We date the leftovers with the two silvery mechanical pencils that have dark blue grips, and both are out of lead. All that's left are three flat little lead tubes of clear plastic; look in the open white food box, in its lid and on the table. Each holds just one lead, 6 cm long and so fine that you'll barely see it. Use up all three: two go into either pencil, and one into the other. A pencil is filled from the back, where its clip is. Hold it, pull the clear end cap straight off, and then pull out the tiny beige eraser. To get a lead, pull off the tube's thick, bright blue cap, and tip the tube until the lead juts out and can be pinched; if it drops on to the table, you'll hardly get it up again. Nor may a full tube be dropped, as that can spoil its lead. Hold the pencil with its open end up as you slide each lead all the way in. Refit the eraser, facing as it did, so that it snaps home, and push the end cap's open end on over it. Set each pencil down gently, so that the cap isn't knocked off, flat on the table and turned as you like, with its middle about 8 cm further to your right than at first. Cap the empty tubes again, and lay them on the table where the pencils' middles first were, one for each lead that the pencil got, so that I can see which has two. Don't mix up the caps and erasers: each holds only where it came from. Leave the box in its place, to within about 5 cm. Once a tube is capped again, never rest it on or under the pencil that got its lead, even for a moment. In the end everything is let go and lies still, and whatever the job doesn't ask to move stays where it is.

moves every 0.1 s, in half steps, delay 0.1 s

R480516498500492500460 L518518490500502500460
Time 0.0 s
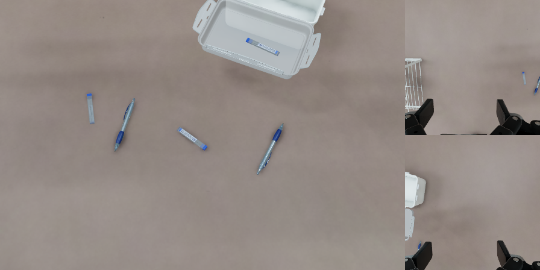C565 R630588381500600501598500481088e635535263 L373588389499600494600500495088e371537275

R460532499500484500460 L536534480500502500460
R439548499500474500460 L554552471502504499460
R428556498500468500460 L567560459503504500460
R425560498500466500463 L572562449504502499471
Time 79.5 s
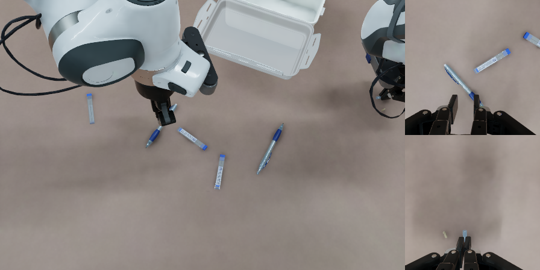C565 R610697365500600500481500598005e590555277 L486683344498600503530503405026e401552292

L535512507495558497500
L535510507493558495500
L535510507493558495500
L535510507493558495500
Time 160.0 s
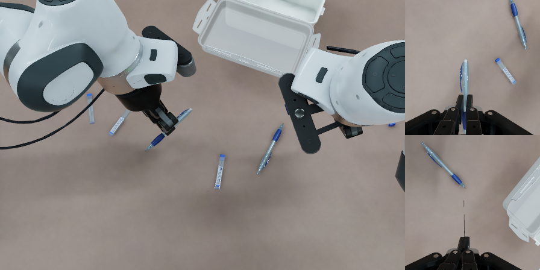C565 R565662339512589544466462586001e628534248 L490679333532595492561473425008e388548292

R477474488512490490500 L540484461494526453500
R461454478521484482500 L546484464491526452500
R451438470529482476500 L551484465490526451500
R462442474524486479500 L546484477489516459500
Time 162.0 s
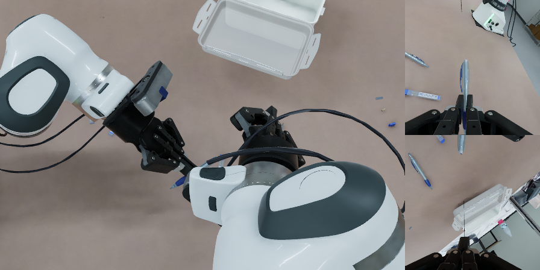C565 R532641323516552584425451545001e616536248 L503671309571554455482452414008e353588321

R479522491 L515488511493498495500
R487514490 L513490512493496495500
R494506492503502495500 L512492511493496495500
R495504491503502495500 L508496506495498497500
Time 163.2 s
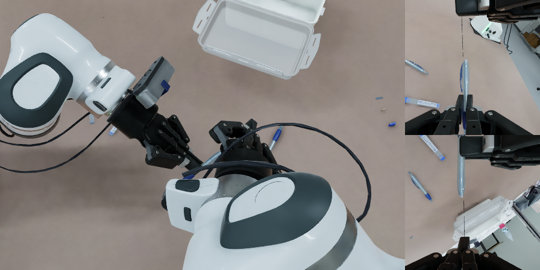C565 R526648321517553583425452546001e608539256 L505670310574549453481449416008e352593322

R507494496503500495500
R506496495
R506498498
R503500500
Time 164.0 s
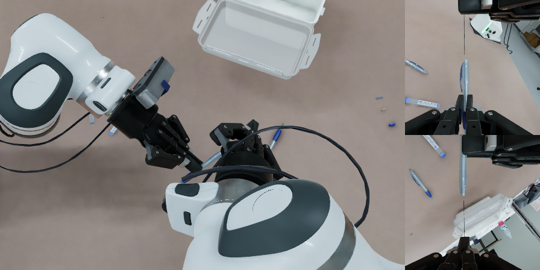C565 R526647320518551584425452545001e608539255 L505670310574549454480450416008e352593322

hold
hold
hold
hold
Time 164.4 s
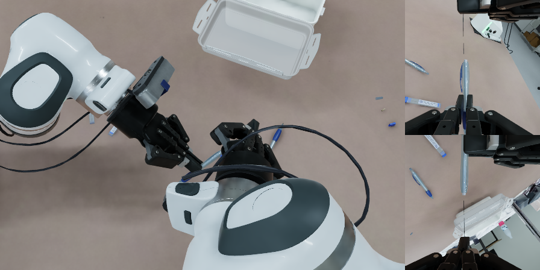C565 R526647321518551584424453545001e608539255 L505670310574550454481450416008e352593322

hold
hold
hold
hold
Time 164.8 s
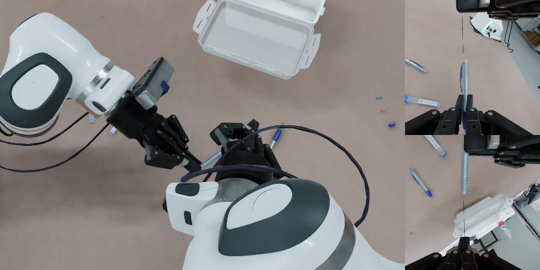C565 R526647320518551584424453545001e608539255 L505670310573550454481451415008e352592322

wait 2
R500500497500502503500
hold
R499500496
R499500496501504504500
R499500493501504504500
R499502493502506506500
R499502493502506506500
R500502494502506506500
R500502494502508506500
R502502496501506504500
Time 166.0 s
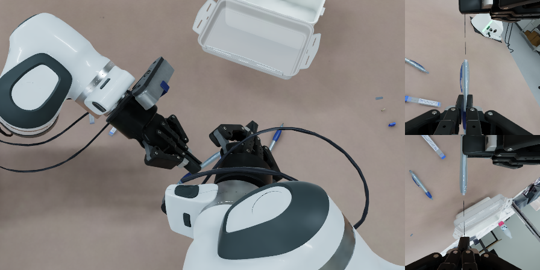C565 R526647320518551584425452545001e608539255 L505670310573550454481450415008e352592322

R502502496501506504500
R503502497
R503502497
R502502496
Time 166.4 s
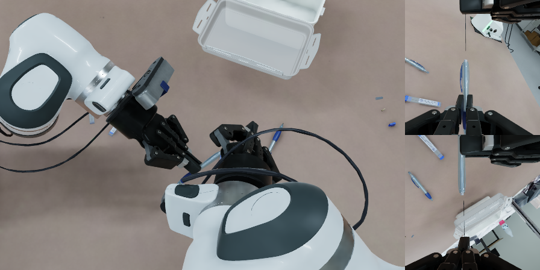C565 R526647320518551584427450546001e607539255 L505670310573550454481450415008e352592322

hold
hold
hold
hold
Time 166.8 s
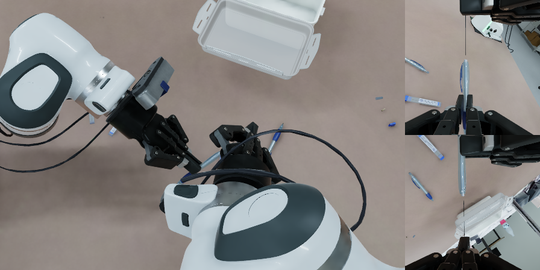C565 R526648319519551584427450547001e607539256 L505670310573550454481450415008e352592322

R500500500
R500500500
R499502498
R497502500
hold
R497504500502498499500
R497504500
R497502500
R496502501
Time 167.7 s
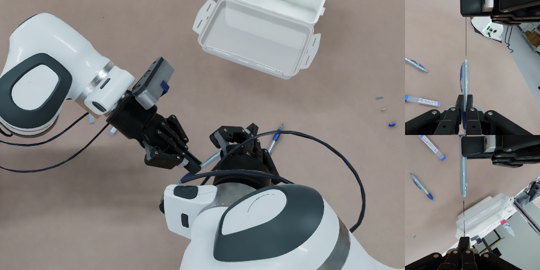C565 R526648319519551584427450547001e607540256 L505670310573550454481450415008e352592322

R495500504
R495498504
R495498504
R497498503
R497498503
R497498503
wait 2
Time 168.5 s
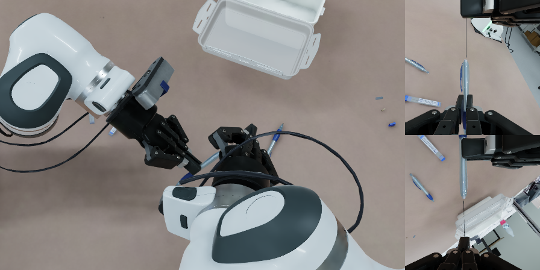C565 R526648319519551584427450546001e606540256 L505670310573550454481450415008e352592322

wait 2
R500502500
hold
R499502498
R499502498
R497502500
R497502500
R497502500
R497504500
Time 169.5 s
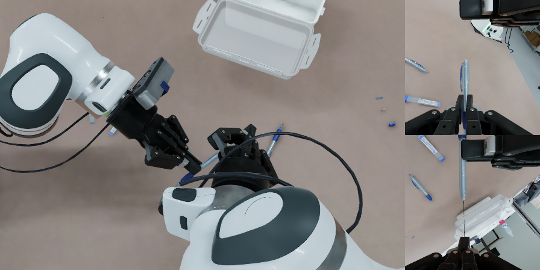C565 R525649319518550584427450546001e606540257 L505670310573550454481450415008e352592322

R494502500
R494502500
R494502500
R494502500
R497504500
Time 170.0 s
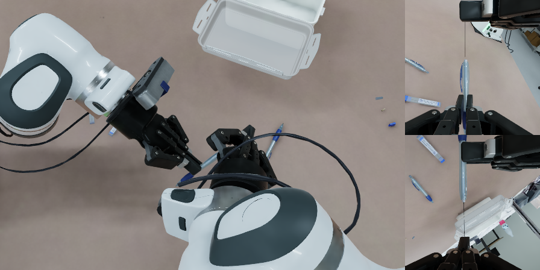C565 R525649319518550584427450546001e605540257 L505670310573550454481450415008e352592322

hold
hold
hold
hold
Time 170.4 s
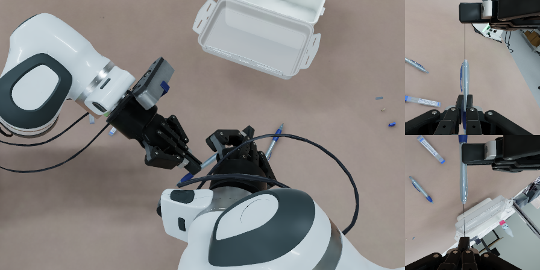C565 R525650319518550584427450546001e605540257 L505670310573550454481450415008e352592322

hold
R497500500
R497502500
R496504498
R496504498
R496504498497500500500
R497504500
R497504500
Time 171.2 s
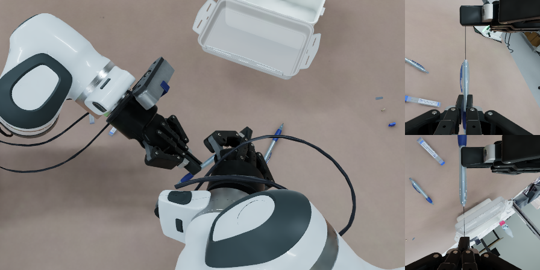C565 R524650318518551584427450546001e604541258 L505670310573550454481450415008e352592322

R497504500
R496506498
R496506498
R495508497
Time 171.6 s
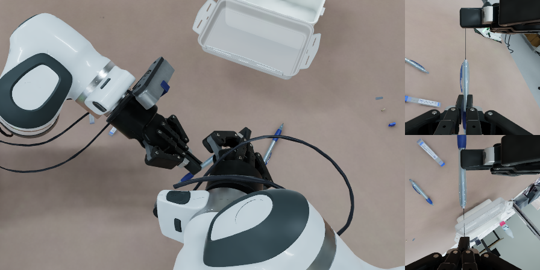C565 R523650318518551584427450546001e604541258 L505670310573550454481450415008e352592322

R495508497
R492510496
R489512496
R488514495
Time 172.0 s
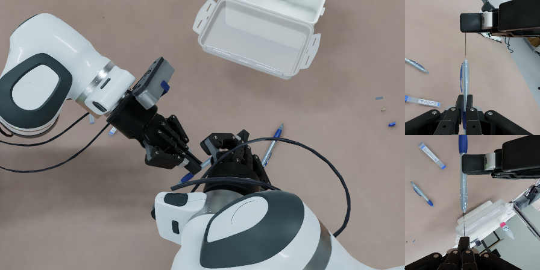C565 R523652318518551584427450546001e603542259 L505670310573550454481450415008e352592322

R486514496
R486516496
R486514496
R486514496
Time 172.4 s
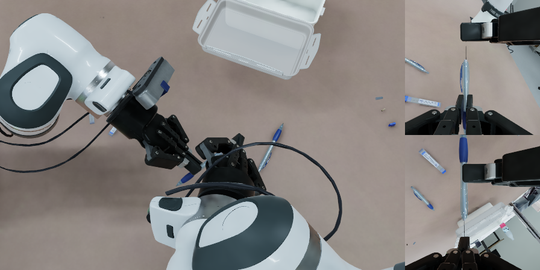C565 R521654317518551584427450546001e600543260 L505670310573550454481450415008e352592322

R486514496
R486514496
R486514496
R490510498
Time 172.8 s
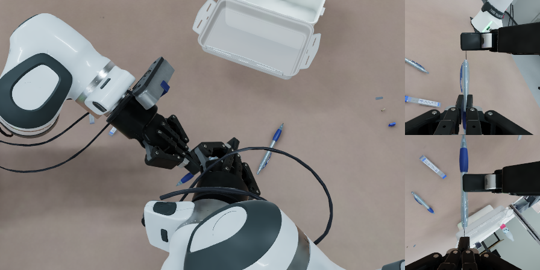C565 R519656316518551584427450546001e598545262 L505670310573550454481450415008e352592322

R494506500
hold
hold
hold
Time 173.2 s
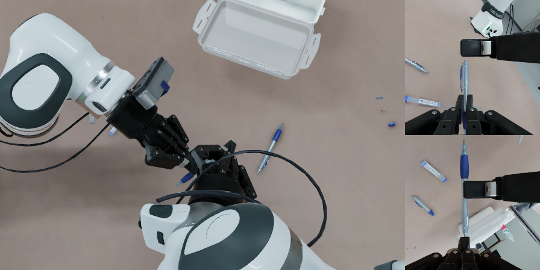C565 R518657316518552584427451547001e597546263 L505670310573550454481450415008e352592322

hold
R501498502502498499514
R501498502502498499512
R501498502500498500512
hold
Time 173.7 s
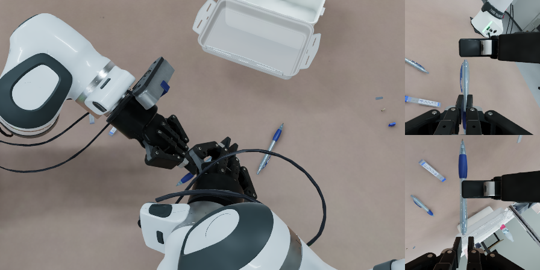C565 R518657316518551584427450546013e597546263 L505670310573550454481450415008e352592322

hold
hold
hold
hold
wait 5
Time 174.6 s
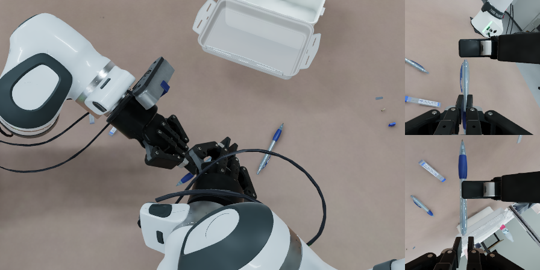C565 R517657316518551584427450546013e597546262 L505670310573550454481450415008e352592322

hold
R503498500
R503496500
R503496500
R503496500
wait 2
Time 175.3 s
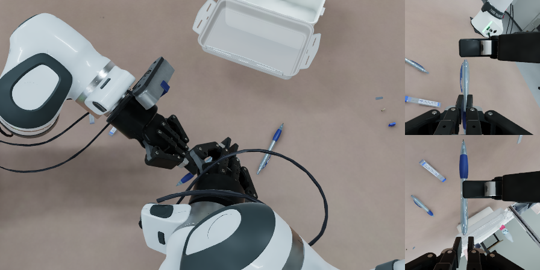C565 R518657316518551584426450546013e597545262 L505670310573550454481450415008e352592322

hold
hold
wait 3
R516484507
R536466514
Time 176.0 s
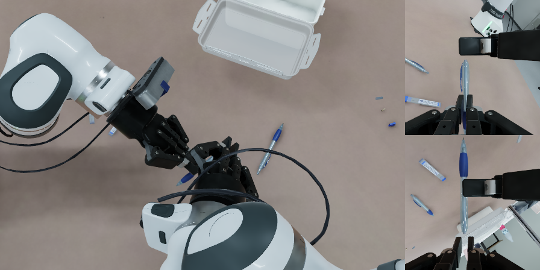C565 R518657316518551584426450546013e598545262 L505670310573550454481450415008e352592322

R562464527492506506500
R584468534486512512500
R588476530482514513500
R595492530479518515500
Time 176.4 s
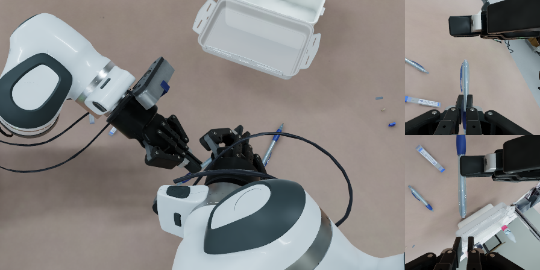C565 R524654321517555582428450548013e604541259 L505670310573550454481450415008e352592322

R596504527476520518500
R587514523474520519500
R587518526473520520500
R587518526471522522500
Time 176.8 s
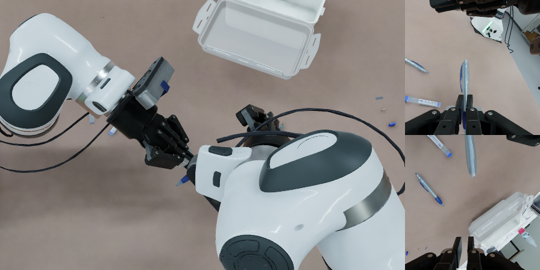C565 R537654327518565574437450559013e614537254 L505670310573550454481450415008e352592322

R580516524473522520500
R582514525473522520500
R583516527472522523500
R577516524474520522500
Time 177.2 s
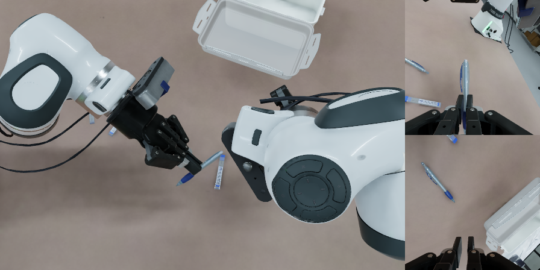C565 R549658333517576562447454571013e621535250 L505670310573550454481450415008e352592322

R580516527474522522500
R581516528473522520500
R574516526474520519500
R550510516483516514500 L495502509501494507500
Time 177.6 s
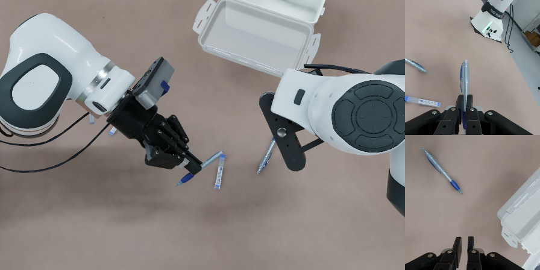C565 R561661338513586550459459581013e625534248 L505670310573550454481450415008e352592322

R525504505489510509500 L491504518502488514500
R506500492494508505500 L485508531502478527500
R498498488496506501500 L475514542504470539500
R498496491 L466518547507466549500
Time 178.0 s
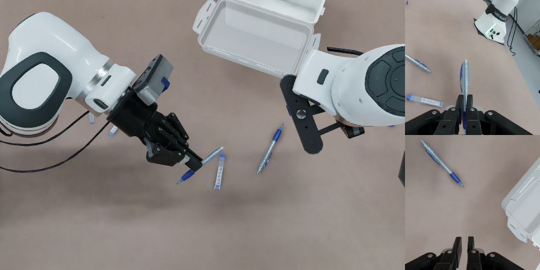C565 R566662341511589545464461585013e627534248 L505670312574551456487447416008e353590321

R498498491 L459524550511464556500
R498498491 L452528551513462559500
R500498494 L447530555515462558500
R502498496 L444530558515460558500
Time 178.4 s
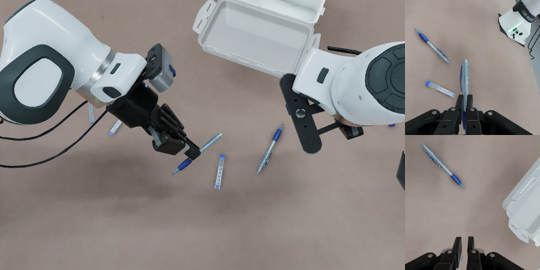C565 R565662340511589544466462586013e627534248 L503671318568565466510446417008e360575316

L442528562515460558500
L442526565515458555500
L444520568514460554500
L448512572514460554500
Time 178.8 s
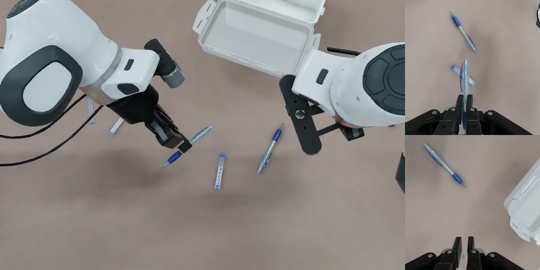C565 R566662339512589544466462586013e627534248 L498675324555580478537453420008e373558305

L451506572513460552500
R497500503 L454500573511460551500
R497498503 L456496571510460549500
R497500503 L453496571511460548500
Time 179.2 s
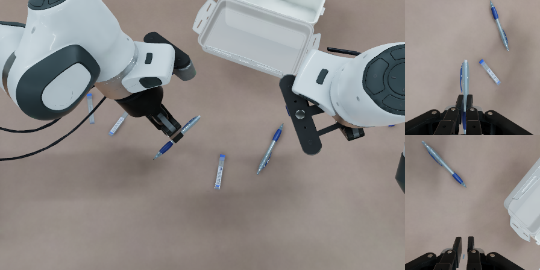C565 R566662339512589544466462586013e627534248 L494679331537592488560467427008e387550294

R497498503 L451498572511460548500
L451502572510460546500
L451504572510462546500
L458528564509468539500
